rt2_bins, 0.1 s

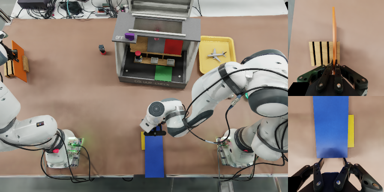R 101 -28 13, 0 1 -100, -3 100 1, 70. L 531 914 94, 1 0 -100, 33 -94 0, 5. Camera -88 16 1042, 35 1 -94, 0 -100 -1

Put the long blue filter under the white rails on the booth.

0 126 128 128 128 128 129 44 128 128 128 128 128 128 254
